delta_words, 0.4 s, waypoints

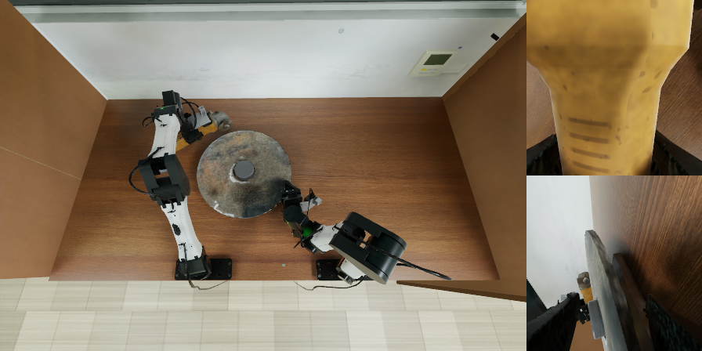R 79 827 275, -21 35 91, 3 94 -35, 60. L -292 832 529, 12 93 35, 53 23 -82, 61. Camera 897, -1 93 37, 100 1 0

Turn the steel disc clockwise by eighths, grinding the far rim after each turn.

R left 16 down 5 away 14 tipnear 1 ccw 19 tipright 2 open 1 L left 2 near 1 ccw 1 close 41
